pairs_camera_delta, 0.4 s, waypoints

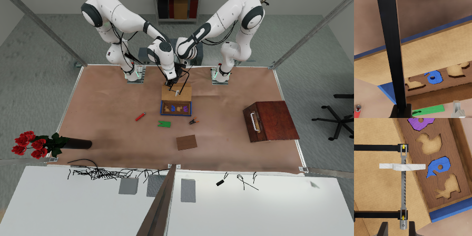R -59 -294 913, 2 31 95, -40 87 -28, 25. L -33 -350 1009, -22 76 61, 91 38 -14, 9. Camera 1063, -1 -31 -95

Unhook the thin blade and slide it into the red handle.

R: position x=+9 y=+13 z=+25 rotation rx=-0.2 ry=-0.9 rz=+0.3 grip=-1 | L: position x=+0 y=+0 z=+0 rotation rx=+0.0 ry=+0.1 rz=+0.0 grip=-9
